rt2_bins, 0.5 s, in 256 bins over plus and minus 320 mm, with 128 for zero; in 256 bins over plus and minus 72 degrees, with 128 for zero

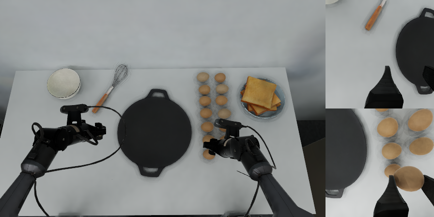R 257 -237 93, 18 12 -98, -17 -98 -15, 47. L 319 193 152, 36 -23 -90, -5 -97 23, 59. Camera 67 -48 985, 36 1 -93, -2 -100 -1

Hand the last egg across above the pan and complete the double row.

0 125 119 119 121 129 135 147 127 140 128 143 125 128 105
